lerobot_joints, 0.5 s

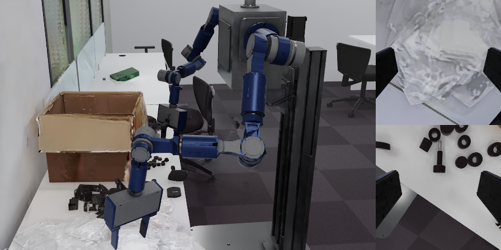R joints -73 48 38 -113 35 79 19, 340 -277 88, 14 10 -98, 57 -82 -1, 76. L joints -102 -54 104 -87 -49 80 50, 508 509 127, 15 -22 -96, -85 -53 -1, 86. Torso joints 646. Base. Camera 459 1603 867, -10 -93 -34, -99 11 0
{"right_j1.pos": -73.2, "right_j2.pos": 48.2, "right_j3.pos": 37.8, "right_j4.pos": -113.1, "right_j5.pos": 35.3, "right_j6.pos": 79.3, "right_j7.pos": 19.1, "right_grip.pos": 89, "left_j1.pos": -101.6, "left_j2.pos": -54.3, "left_j3.pos": 103.8, "left_j4.pos": -86.8, "left_j5.pos": -48.6, "left_j6.pos": 80.4, "left_j7.pos": 49.7, "left_grip.pos": 100, "t1.pos": 646.0, "forward.pos": 0.0, "left.pos": 0.0, "turn_left.pos": 0.0}

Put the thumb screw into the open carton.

{"right_j1.pos": -74.0, "right_j2.pos": 48.6, "right_j3.pos": 37.7, "right_j4.pos": -111.4, "right_j5.pos": 34.3, "right_j6.pos": 77.8, "right_j7.pos": 18.4, "right_grip.pos": 80, "left_j1.pos": -101.6, "left_j2.pos": -54.3, "left_j3.pos": 103.8, "left_j4.pos": -86.8, "left_j5.pos": -48.6, "left_j6.pos": 80.4, "left_j7.pos": 49.7, "left_grip.pos": 100, "t1.pos": 646.0, "forward.pos": 0.0, "left.pos": 0.0, "turn_left.pos": 0.0}
